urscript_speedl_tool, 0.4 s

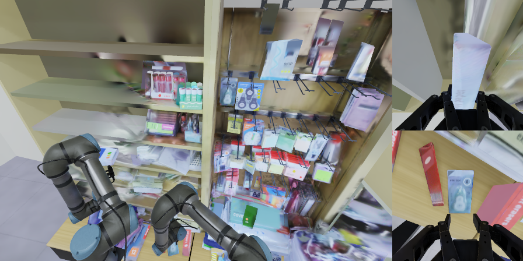R -176 1503 698, 5 99 -9, 96 -2 29, 57. L -672 889 953, -42 0 91, 0 100 0, 49. Camera 1586, 0 56 83, 100 0 0

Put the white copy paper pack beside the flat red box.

speedl(in_tool([-0.001, 0.002, 0.004, 0.00, 0.00, 0.00]), a=5) # right
rq_move(88) # right
speedl(in_tool([-0.015, -0.039, -0.021, 0.00, 0.00, 0.00]), a=5) # left
rq_move(229) # left
